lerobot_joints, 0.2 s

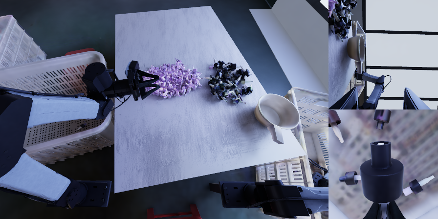R joints -88 167 104 -21 -4 -39, 29 -783 -243, 7 -12 -99, -75 -66 2, 7. L joints -19 105 46 58 59 -90, 358 37 197, 21 -98 -1, 2 -1 100, 45. Camera 52 4 572, 46 0 -89, 1 -100 0
{"right_j1.pos": -87.8, "right_j2.pos": 166.6, "right_j3.pos": 104.4, "right_j4.pos": -21.0, "right_j5.pos": -3.9, "right_j6.pos": -38.9, "right_grip.pos": 7, "left_j1.pos": -18.6, "left_j2.pos": 105.2, "left_j3.pos": 45.9, "left_j4.pos": 58.4, "left_j5.pos": 59.2, "left_j6.pos": -90.3, "left_grip.pos": 46}

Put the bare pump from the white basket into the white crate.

{"right_j1.pos": -88.4, "right_j2.pos": 167.9, "right_j3.pos": 105.0, "right_j4.pos": -22.2, "right_j5.pos": -4.8, "right_j6.pos": -37.8, "right_grip.pos": 0, "left_j1.pos": -18.6, "left_j2.pos": 105.2, "left_j3.pos": 45.9, "left_j4.pos": 58.4, "left_j5.pos": 59.2, "left_j6.pos": -90.3, "left_grip.pos": 47}
